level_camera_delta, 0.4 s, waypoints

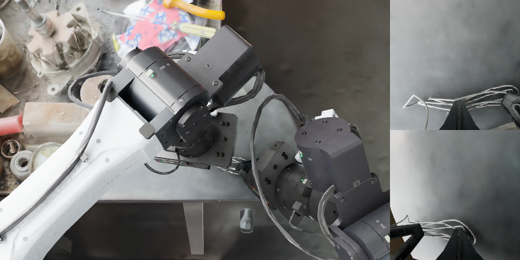R 57 684 216, -58 67 47, 57 74 -36, 0. L -1 669 234, 16 98 10, 97 -14 -20, 0. Camera 897, -2 93 37, 100 2 0

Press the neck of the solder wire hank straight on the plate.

R509528497491502492500 L491519498499501501500
